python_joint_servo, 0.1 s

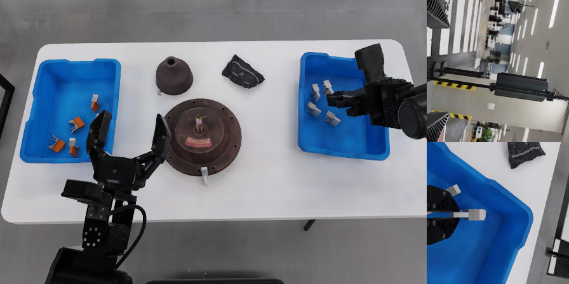R joints -45 -47 51 -73 -57 44 5, 595 -333 84, 54 19 -82, 34 -94 1, 7. L joints 28 5 -9 -126 8 -6 1, 448 152 315, 98 -15 13, -16 -97 15, 104. Camera 147 5 864, 38 -1 -93, -1 -100 0
right.servo_j([-0.783, -0.825, 0.890, -1.269, -0.988, 0.771, 0.088])
right.gripper.move(0.007)
left.servo_j([0.496, 0.096, -0.150, -2.200, 0.145, -0.097, 0.022])
left.gripper.move(0.104)

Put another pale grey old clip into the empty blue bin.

right.servo_j([-0.792, -0.751, 0.868, -1.117, -0.986, 0.737, 0.052])
right.gripper.move(0.000)
